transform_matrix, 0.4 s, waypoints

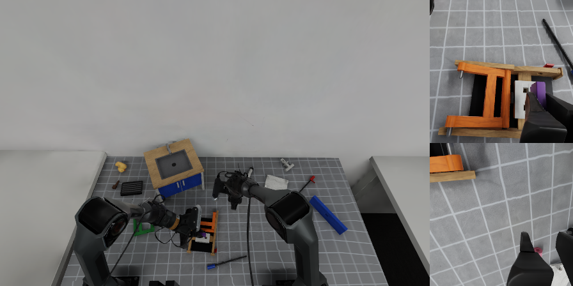R 359 -113 69, 23 -9 -97, 95 -17 24, 34. L 196 33 62, -9 -62 -78, -99 10 3, 10. Camera -78 -27 965, 63 1 -78, 1 -100 0
right matrix: 0.191 0.954 0.230 0.359 0.981 -0.175 -0.089 -0.113 -0.045 0.243 -0.969 0.069; gripper: 0.034
left matrix: -0.056 -0.995 -0.086 0.196 -0.776 0.098 -0.623 0.033 0.628 0.032 -0.778 0.062; gripper: 0.010

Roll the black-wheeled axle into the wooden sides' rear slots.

right matrix: 0.190 0.954 0.230 0.359 0.981 -0.174 -0.090 -0.113 -0.046 0.243 -0.969 0.069; gripper: 0.035
left matrix: -0.048 -0.993 -0.110 0.195 -0.756 0.108 -0.645 0.028 0.652 0.052 -0.756 0.060; gripper: 0.000
